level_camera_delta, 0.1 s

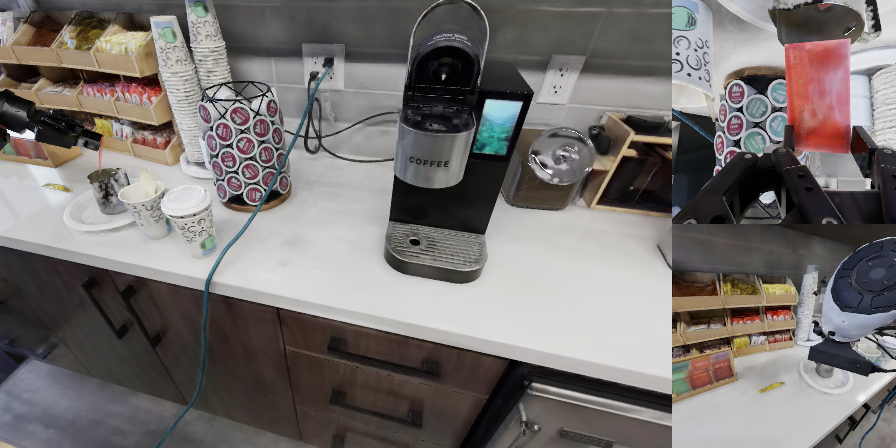R -544 302 705, 75 59 31, -39 1 92, 47. Camera 478, 0 61 79, 100 0 0

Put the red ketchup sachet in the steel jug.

R498504502500500500460
